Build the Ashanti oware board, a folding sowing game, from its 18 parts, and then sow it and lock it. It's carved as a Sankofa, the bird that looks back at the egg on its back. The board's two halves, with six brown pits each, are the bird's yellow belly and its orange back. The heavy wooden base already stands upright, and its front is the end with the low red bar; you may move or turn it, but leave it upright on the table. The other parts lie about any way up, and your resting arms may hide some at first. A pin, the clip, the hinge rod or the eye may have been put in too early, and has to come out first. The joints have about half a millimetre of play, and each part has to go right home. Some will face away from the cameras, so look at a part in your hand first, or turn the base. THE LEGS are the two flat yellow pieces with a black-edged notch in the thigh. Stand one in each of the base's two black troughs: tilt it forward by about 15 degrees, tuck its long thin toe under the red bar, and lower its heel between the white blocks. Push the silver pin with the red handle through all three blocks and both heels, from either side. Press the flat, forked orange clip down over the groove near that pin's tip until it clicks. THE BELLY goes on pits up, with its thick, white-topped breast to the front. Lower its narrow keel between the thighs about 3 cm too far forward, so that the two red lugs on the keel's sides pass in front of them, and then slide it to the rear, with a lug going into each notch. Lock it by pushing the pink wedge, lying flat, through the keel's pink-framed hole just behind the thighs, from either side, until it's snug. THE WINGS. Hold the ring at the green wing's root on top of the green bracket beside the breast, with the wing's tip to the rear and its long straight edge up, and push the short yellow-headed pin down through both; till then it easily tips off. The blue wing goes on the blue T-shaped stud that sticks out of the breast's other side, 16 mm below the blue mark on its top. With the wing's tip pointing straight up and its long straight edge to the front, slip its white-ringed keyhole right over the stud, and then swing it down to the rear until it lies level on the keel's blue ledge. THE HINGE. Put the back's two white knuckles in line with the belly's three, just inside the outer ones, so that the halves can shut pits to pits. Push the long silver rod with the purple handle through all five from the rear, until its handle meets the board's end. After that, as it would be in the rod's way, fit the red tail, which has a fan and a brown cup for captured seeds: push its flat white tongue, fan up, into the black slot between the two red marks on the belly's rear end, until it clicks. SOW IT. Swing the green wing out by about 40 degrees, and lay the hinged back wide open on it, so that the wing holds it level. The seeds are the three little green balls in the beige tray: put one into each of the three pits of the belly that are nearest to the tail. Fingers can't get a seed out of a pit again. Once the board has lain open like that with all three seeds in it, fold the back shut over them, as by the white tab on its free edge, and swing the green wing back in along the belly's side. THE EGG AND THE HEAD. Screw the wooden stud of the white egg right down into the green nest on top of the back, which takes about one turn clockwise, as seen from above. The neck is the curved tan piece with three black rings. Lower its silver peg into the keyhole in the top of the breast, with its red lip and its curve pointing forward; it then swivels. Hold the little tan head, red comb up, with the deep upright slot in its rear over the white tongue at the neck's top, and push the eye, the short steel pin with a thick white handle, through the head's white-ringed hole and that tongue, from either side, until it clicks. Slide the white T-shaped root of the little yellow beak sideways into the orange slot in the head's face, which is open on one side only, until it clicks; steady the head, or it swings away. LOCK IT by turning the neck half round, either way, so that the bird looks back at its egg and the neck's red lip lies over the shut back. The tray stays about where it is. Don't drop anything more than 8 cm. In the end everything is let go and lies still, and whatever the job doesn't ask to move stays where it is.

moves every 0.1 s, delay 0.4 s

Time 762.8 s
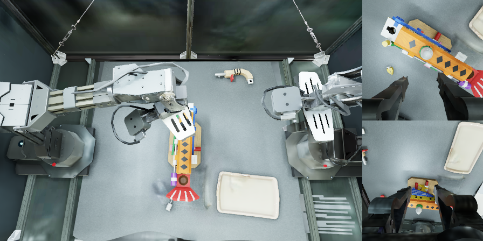C571 R562633298477597504504505400035 L498644298505600500549497413039

R482512535501499499500 L489494496499486500500
R484513534501499499500 L489496497499486501500
R486514535501499499500 L489496497499486500500
R489515534501499499500 L488497497498486500500
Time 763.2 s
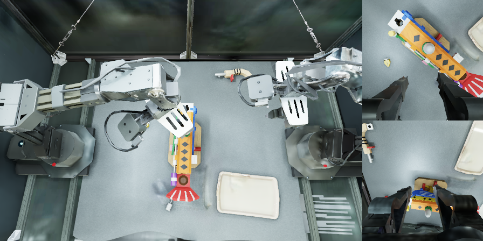C571 R555637308481598505507507400035 L495639298508600500564495423039

R490514534501499499500 L488497498498487501500
R493515535 L488497498498487501500
R494515536500499500500 L488498498498486501500
R495516535500500500500 L489499497498486501500
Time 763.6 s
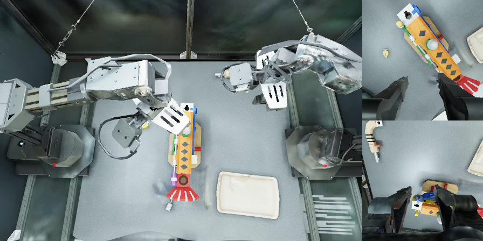C571 R550645322485599506509507401035 L491634297510599500578492438039

R497517535500500499500 L489499496498486500500
R499517535 L489500496498486500500
R500517534500499500500 L488500497498486500500
R502517533 L489500497498486501500
